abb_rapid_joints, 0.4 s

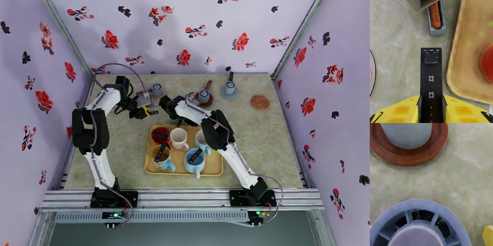R joints 43 148 125 -66 44 85, 439 -52 27, 46 -51 -73, -69 -72 6, 92. L joints -4 113 86 -53 34 73, 398 184 102, 10 -58 -81, -98 -18 1, 19. Camera -168 2 960, 51 -1 -86, -1 -100 1
T_ROB_R: MoveAbsJ [42.8,148.3,124.5,-66.3,43.6,85.3], vmax, fine, tool0;
T_ROB_R: g_MoveTo 92.2;
T_ROB_L: MoveAbsJ [-3.6,113.1,86.0,-53.1,34.5,72.6], vmax, fine, tool0;
T_ROB_L: g_MoveTo 19.3;

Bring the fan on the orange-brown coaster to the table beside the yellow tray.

T_ROB_R: MoveAbsJ [42.8,141.6,126.3,-68.3,44.4,80.1], vmax, fine, tool0;
T_ROB_R: g_MoveTo 92.6;
T_ROB_L: g_MoveTo 0.0;
